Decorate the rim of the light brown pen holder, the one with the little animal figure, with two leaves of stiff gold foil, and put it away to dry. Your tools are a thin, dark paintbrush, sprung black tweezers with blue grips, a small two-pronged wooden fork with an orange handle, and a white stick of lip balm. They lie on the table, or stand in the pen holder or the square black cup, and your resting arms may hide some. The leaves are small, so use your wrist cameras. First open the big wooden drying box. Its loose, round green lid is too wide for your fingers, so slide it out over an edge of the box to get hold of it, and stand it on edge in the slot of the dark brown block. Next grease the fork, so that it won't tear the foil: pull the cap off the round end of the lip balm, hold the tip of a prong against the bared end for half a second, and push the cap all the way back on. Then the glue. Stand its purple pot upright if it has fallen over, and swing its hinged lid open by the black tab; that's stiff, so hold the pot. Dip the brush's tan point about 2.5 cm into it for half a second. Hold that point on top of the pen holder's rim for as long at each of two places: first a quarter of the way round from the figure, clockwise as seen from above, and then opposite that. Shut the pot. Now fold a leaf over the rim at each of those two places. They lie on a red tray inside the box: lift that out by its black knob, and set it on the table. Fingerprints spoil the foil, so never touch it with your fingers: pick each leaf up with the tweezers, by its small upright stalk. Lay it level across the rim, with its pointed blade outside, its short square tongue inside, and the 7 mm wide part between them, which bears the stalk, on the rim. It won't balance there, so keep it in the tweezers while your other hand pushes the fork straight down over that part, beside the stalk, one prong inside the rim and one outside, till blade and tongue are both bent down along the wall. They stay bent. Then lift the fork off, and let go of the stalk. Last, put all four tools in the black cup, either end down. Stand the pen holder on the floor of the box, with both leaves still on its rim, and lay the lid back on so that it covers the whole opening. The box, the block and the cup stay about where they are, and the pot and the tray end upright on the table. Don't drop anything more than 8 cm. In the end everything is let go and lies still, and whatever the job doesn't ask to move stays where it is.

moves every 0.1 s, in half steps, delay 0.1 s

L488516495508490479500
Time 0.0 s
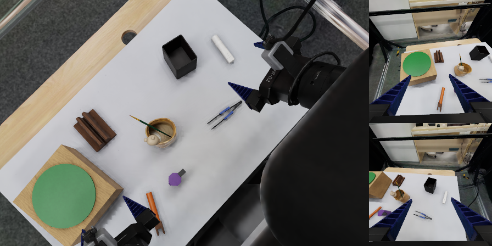C580 R531691317431556545555501584104e631630250 L459694238448557564578499563104e535633147

L472532490518482457500
L463538485517478453500
L463540485516478454500
L464540486515476453500
L461540483513476451500
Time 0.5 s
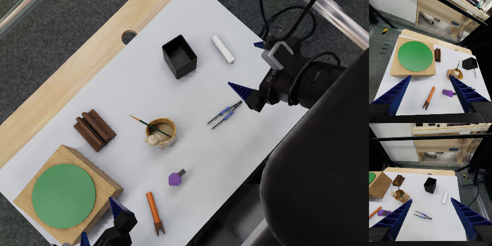C580 R531691317431556545555501584104e631630250 L454701237459564566560465571104e523637144

L461538486512474453500
L461540483509474452500
L464540486510474451500e434512507
L461540483509472452500
L463542485506472452500
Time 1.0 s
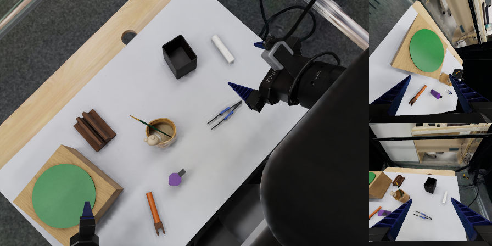C580 R531691317431556545555501584104e631630250 L444712233477571566513435575104e505641145

L463540485505472451500
L475524490502484472500
L489508494500496494500
hold
hold
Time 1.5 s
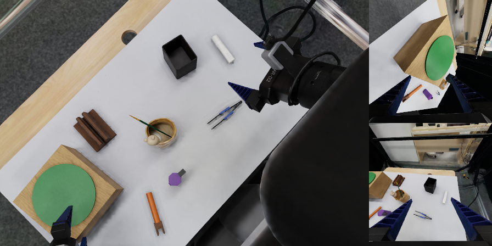C580 R531691317431556545555501584104e631630250 L439718231487574566485433573104e496643149

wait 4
L500516500
L500532500
L500536503
L500536503
L500522503
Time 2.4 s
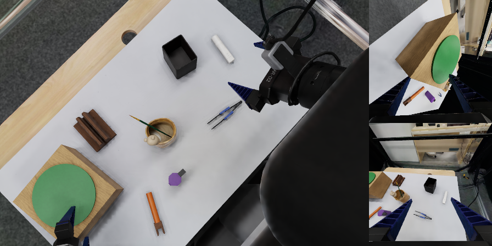C580 R531691317431556545555501584104e631630250 L439724231486574566485433573104e496645150

L500506503
hold
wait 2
L498504501
L498508501
L500508500
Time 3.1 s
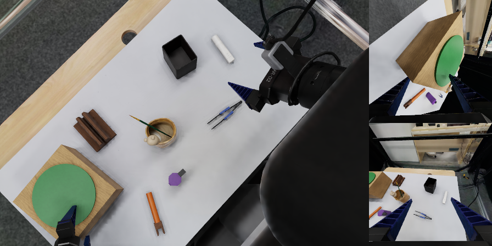C580 R531691317431556545555501584104e631630250 L439726231486574566485433573104e496646152

L501508502
L501510502
L501506502
L500500500
hold
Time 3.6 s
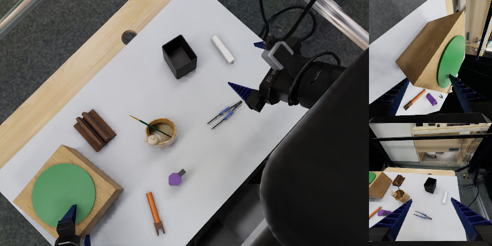C580 R531691317431556545555501584104e631630250 L438727231486574566485432572104e495647153

L502498499
hold
hold
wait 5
L502504499
L504506499
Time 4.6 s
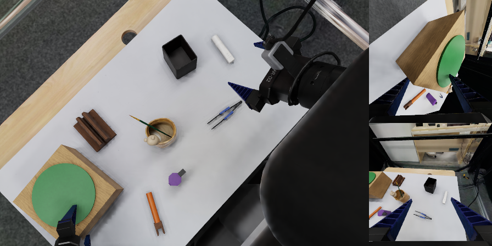C580 R531691317431556545555501584104e631630250 L439727231486574566485433572104e495646152

L516506488
L531504478
L539504471
L536504471
L536504471
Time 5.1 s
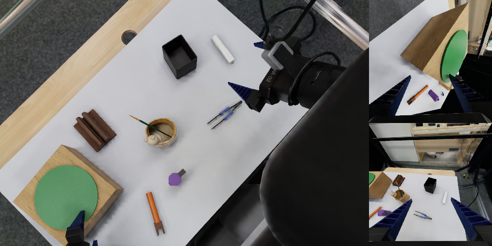C580 R531691317431556545555501584104e631630250 L444727227486574566485432572104e500645150

L537504470
L523504480
L509504492
L502492499504500502460
L500480500510500502460
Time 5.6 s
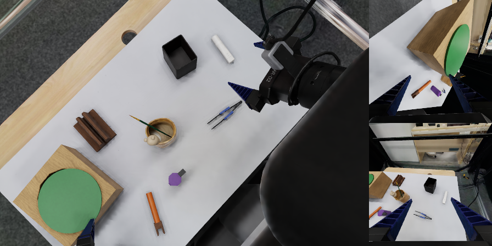C580 R531691317431556545555501584104e631630250 L449727224486573567486432572098e505643148

L494478508529498506460
L489478518549498510478
L483484517555496508491
L479482518556496509500
L487494509532496504500
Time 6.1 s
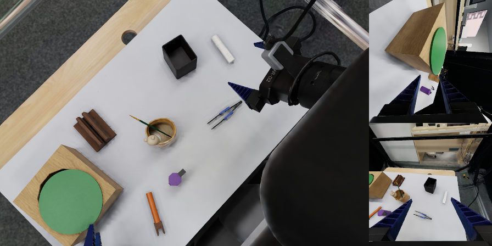C580 R531691317431556545555501584104e631630250 L448720228483542589493409542051e508648154

L493504501507496499500
hold
hold
hold
hold
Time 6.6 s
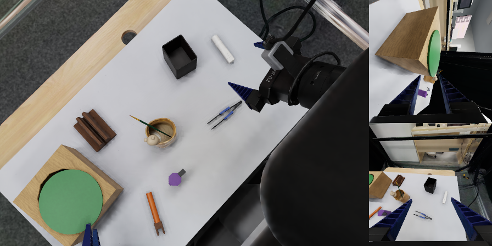C580 R531691317431556545555501584104e631630250 L446719229481534592494406534051e505651158

L494498500483500496540
L490496501464500492540
L488488505458502494539
L492486507461504495520
L492486507461504495508
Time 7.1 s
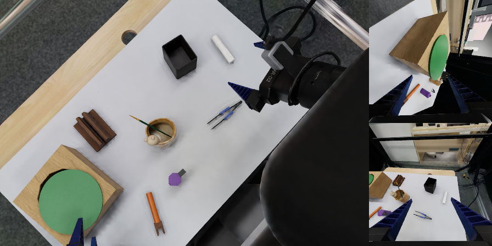C580 R531691317431556545555501584104e631630250 L444720228483558580487418556098e504645150

L492488507459504493500
L499490508478504496500
L502490511
L506502500
hold
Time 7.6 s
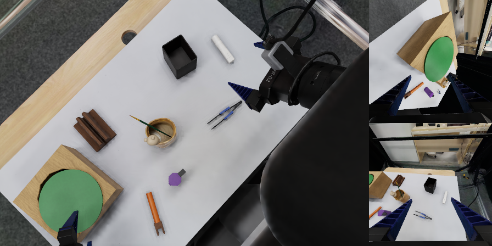C580 R531691317431556545555501584104e631630250 L442718229486574566485433572102e495638143

hold
L504516499
L506532498
L503540497
L502540496
L502522499
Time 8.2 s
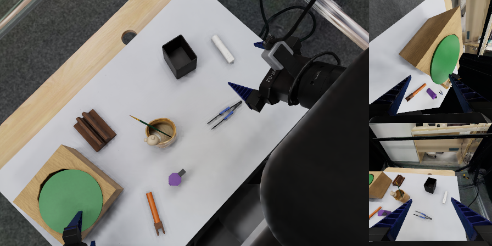C580 R531691317431556545555501584104e631630250 L443724228487574566485433573102e495640145

L500506500
hold
hold
L498504501
L498510501
L501508502
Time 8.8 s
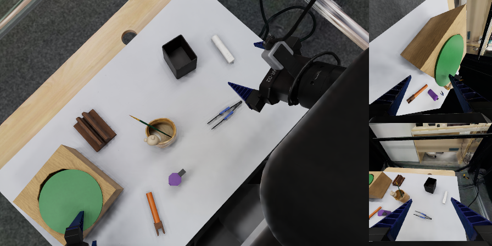C580 R531691317431556545555501584104e631630250 L443726228487574566485433573102e495641146

L500508500
L498510501
L498508501
L500500500
L500500500
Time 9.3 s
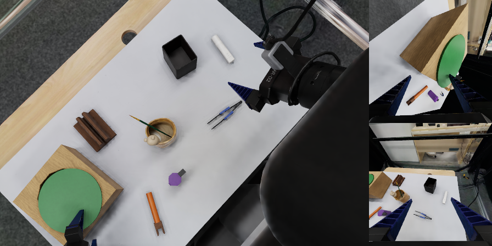C580 R531691317431556545555501584104e631630250 L443727228486574566485432572103e495642147

hold
hold
hold
L503504497
L505506496
L517506486
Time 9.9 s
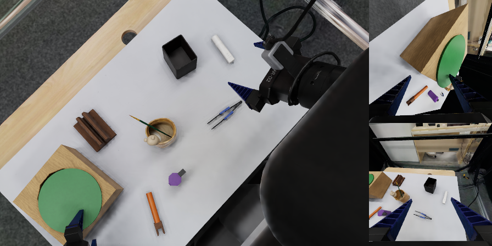C580 R531691317431556545555501584104e631630250 L443727228486574566485433573103e495642147

L530506477
L536506471
L537506470
L524506479
L511506488
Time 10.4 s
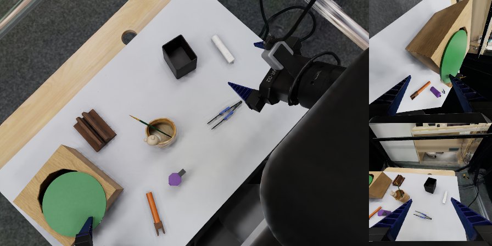C580 R531691317431556545555501584104e631630250 L448727224486574566485432572104e500640144

L505494496504500502460
L503482497508500501460
L498482504524500503460
L497490503525500505478
L490490506535496507491
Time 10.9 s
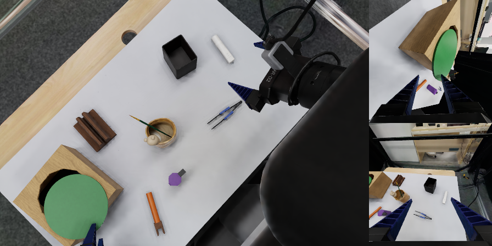C580 R531691317431556545555501584104e631630250 L449724225485565575488424563056e503642146

L483480517550498512500
L482482519558496508500
L485492508532496504500
L490504498507496499500
hold
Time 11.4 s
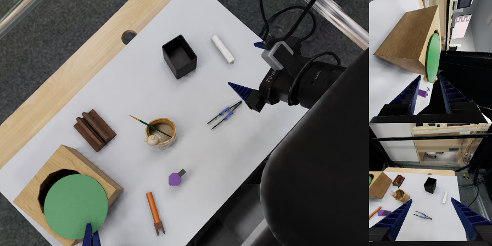C580 R531691317431556545555501584104e631630250 L447720229482534592494406533051e503651158

hold
hold
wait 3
L494498502
L491498505
L494500502499500498460
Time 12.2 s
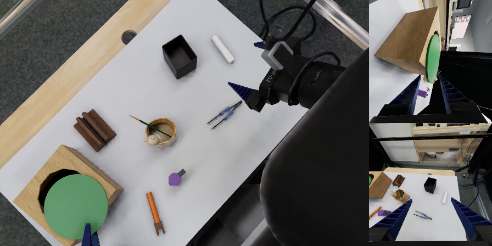C580 R531691317431556545555501584104e631630250 L446720229481533592494406533051e503651158

L497502500499498498460
L500502500498500501463
L503502500500500500481
L502502499500500500488
L502502499500500500488
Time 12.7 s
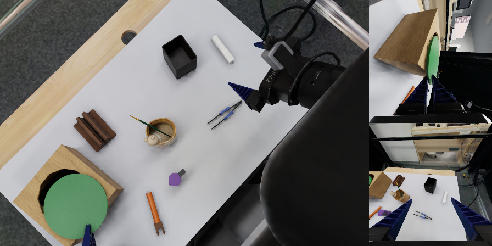C580 R531691317431556545555501584104e631630250 L445719229481533592494406533013e502651158

L502504499499500498488
L503504500
L502504499
L505486496
L508468493
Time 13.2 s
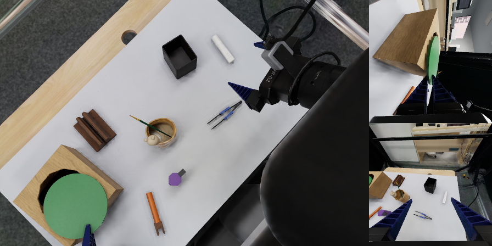C580 R531691317431556545555501584104e631630250 L445718230481533593493406532012e503650157

L509460492498500501489
L509460492498500501491
L509460492498500501493
L509460492497500503495
L505474496
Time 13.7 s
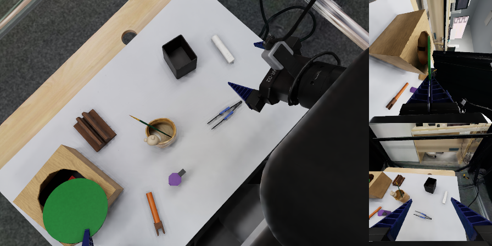C580 R531691317431556545555501584104e631630250 L447709228481533592493406532005e509647152

L502490499
hold
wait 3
L499466517483504520496
L499430535466508540496
L507436578464514547496
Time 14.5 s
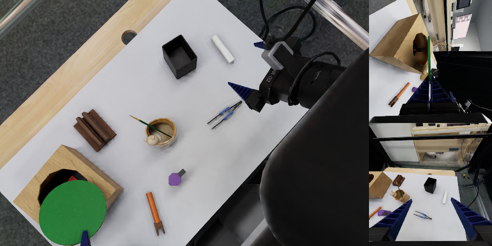C580 R531691317431556545555501584104e631630250 L446703229478541588503410543005e512643147

L515476590466514537496
L515482575481510524496
L514484570484512524496
L506492559482508521496
L504490581475510530496e519566582
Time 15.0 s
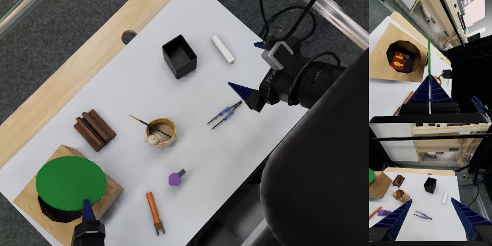C580 R531691317431556545555501584104e631630250 L448698246471556577532429563005e510641147

L504494602463516537496
L510486624461520537496
L509490625459522538496
L513498624458524534496e425540627
L513540587455524531496e416520592
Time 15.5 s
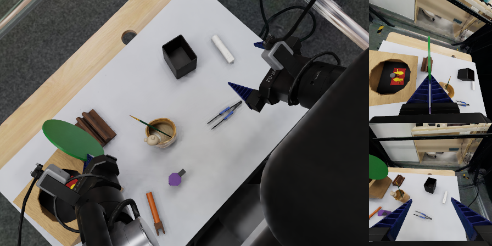C580 R531691317431556545555501584104e631630250 L449699271460571558559471575005e508658174

L508576554454526532496
L507560520471516515496
L506518510491506502496e484500512
hold
hold
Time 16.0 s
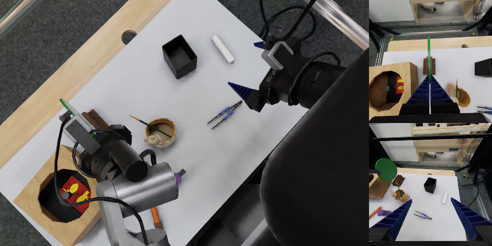C580 R531691317431556545555501584104e631630250 L450708280455577546571499570005e496660187

hold
hold
L495510497500504500496
L489518494
L489528491498502501496
L496534495e470492484
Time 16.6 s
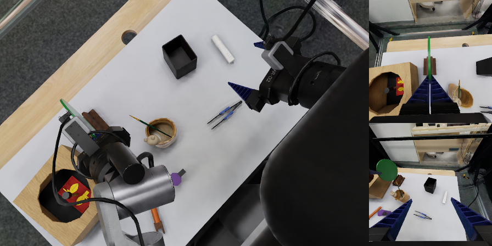C580 R531691317431556545555501584104e631630250 L449710280456577547572500569005e495660186

L499530496e464492486
L498522501
L501520502
L500516500
L501514502e486496496
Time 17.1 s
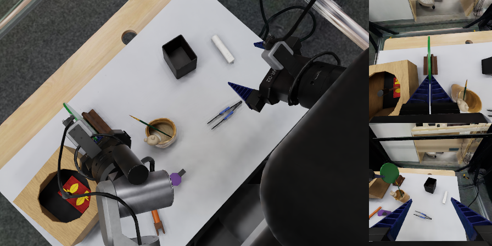C580 R531691317431556545555501584104e631630250 L448717279456577546573500569005e490658184

L501512502e483496496
L498508501
L498508501
L500510500
L501508502
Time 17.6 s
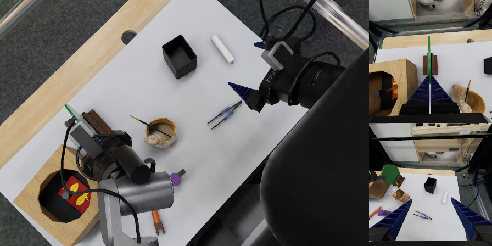C580 R531691317431556545555501584104e631630250 L448720279456577546573500569005e488658184

L501504502e489496496
Le489496496
hold
hold
hold
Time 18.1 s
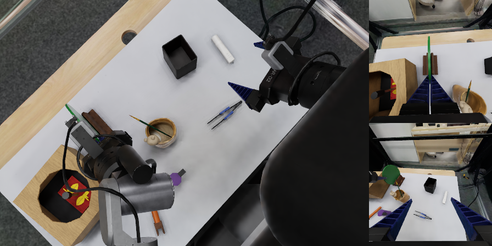C580 R531691317431556545555501584104e631631251 L448721279456577546573500569005e487658184

R488528508504486480460 L500500500500502500526
R476558515507472459460 L500500500500502500526
R463562519507466457460 L500500500501500502518
R462562517507464459460
R471568512505460461473 L511480491
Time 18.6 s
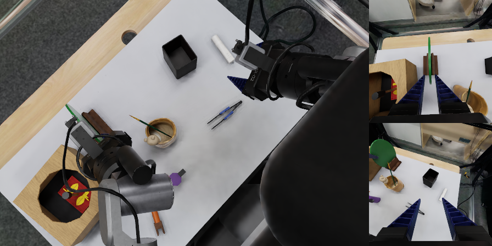C580 R527703320441572535536485592050e625642266 L448721279456576547573501568029e487657183

R478572506501458462489 L518458484e494496478
R495572494500456463500 L521450482e495494476
R505570482498456464500 L521450482
R523566469497454466500 L514470488
R529560464495454467500 L506490498
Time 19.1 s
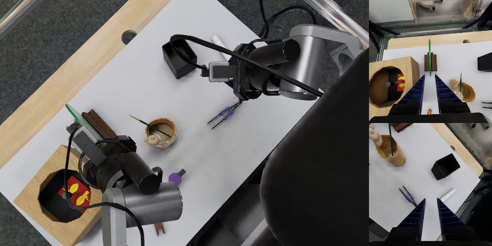C580 R525721318459590515491479597032e614648290 L452711275456576547573500568029e486657180

R537558460492452470500
R535554458489452472500
R541556462489452472500
R537556460486450475500
R524534479492472485500
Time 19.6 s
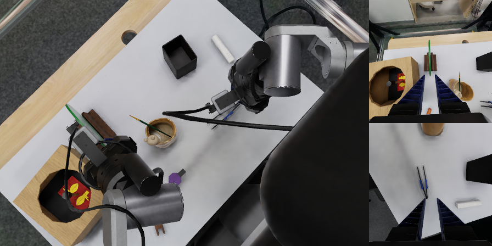C580 R534736307481598493445496583032e607648302 L452710275456576547573500568029e487657179

R509510498499494496500
hold
hold
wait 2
R502516499
R502530499
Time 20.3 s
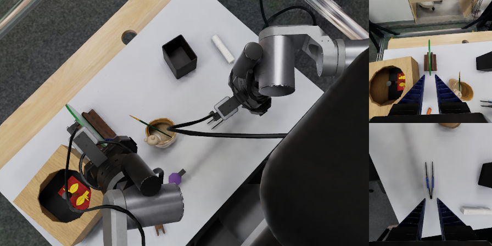C580 R536739306486598490439500579032e605648304 L452710275456576547573500568029e487657179

R502536499
R500538500
R500530500
R500520500
R497510500
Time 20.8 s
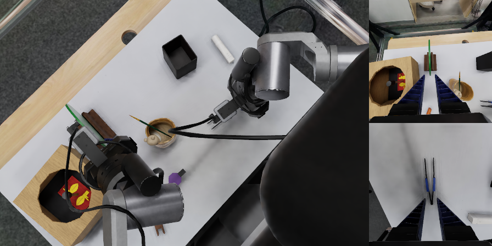C580 R537747305486598489439500579032e603649302 L452710275456576547573500568029e487657179

hold
R497500500500498500469
R497500500500498500469
R499500498500500500483
R500500497500500500495
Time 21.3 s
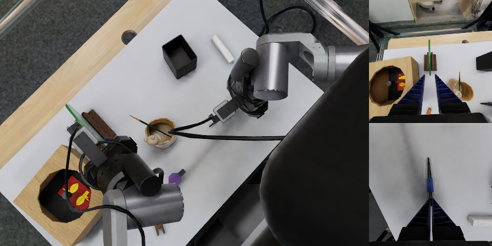C580 R537748306486598489439500579006e602649302 L452710275456576547573500568029e487657179

R500500497500500500495
R500500497500500500495
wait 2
R500484497
R500470500
R500464503
R498462504
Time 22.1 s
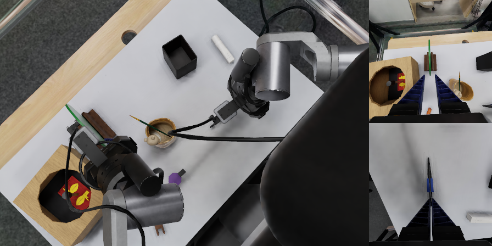C580 R537745305487599489438500579006e603649303 L452710275456576547573500568029e487657179

R498476504
R497492505
R501498504
R501498504
R501500504
R500500506
R500500506
R500498506
R498498504
R498498504
R498498504
R500498506
R500498506
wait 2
R497502518500524500495
R495504534502548499495
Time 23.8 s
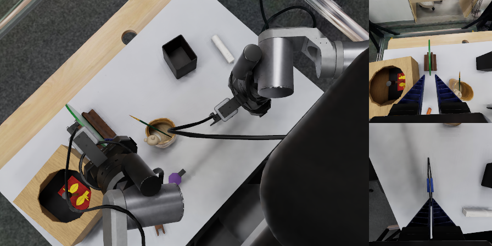C580 R536740306486598490441500581006e605648303 L452710275456576547573500568029e487657179

R497506540502554499495
R497508540500554500495
R499508541500556500495
R499506541500556500495
R501520523500530500495
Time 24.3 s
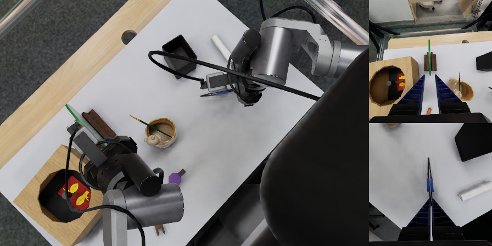C580 R535742315483599498488500599006e603651299 L452710275456576547573500568029e487657179

R501534507500508500495
R500530500
R499520498
R499510498
R499504498
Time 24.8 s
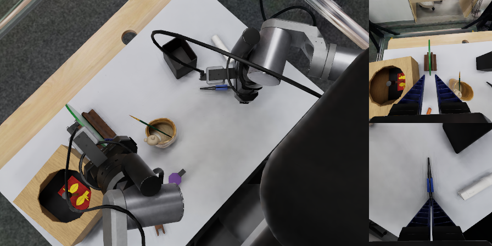C580 R536747318483599499497500600006e601653296 L452710275456576547573500568029e487657179

R496502498
R496502498
hold
hold
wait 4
R500500500500498500535
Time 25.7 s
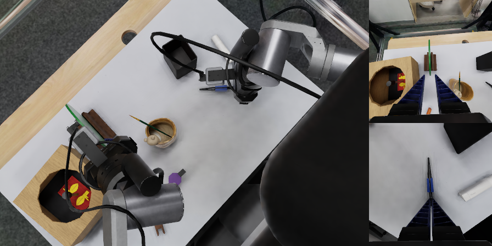C580 R535748317483599499496500600006e600653296 L452710275456576547573500568029e487657179

R500500500500500500535
R500500500500500500525
R501500502500500500506
hold
hold
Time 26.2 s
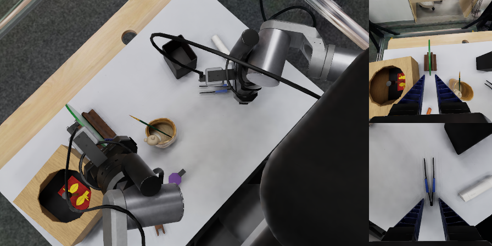C580 R535748317483598499496500600040e600653296 L452710275456576547573500568029e487657179

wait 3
R500470500
R500440500
R494454521507524505500
R492482539512548508500
R491496542512554511500
R490496543512554514500
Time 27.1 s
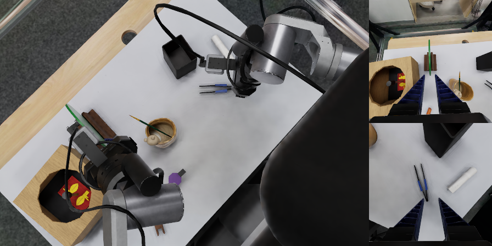C580 R534740322480598509518495598040e602653294 L452710275456576547573500568029e487657179

R493496543512554516500
R493494543510552518500
R496494544510552521500
R495496546508552522500
R498498544507552523500
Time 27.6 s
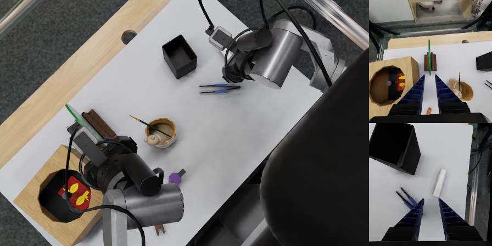C580 R531738334473592530562493578040e601656283 L452710275456576547573500568029e487657179

R497496545508550525500e499502480
R503500524505530514500e506498498
R504502505
R502504496
R503502497
